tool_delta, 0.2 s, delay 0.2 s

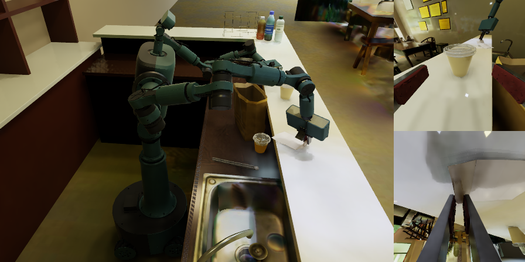R 434 648 884, 30 92 25, -64 0 77, 8. L 443 624 1447, 34 15 -93, -94 1 -34, 86. Base. Camera 1112, 0 56 83, 100 0 0

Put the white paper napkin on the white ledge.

R514460526500500500492 L500500500500500500499
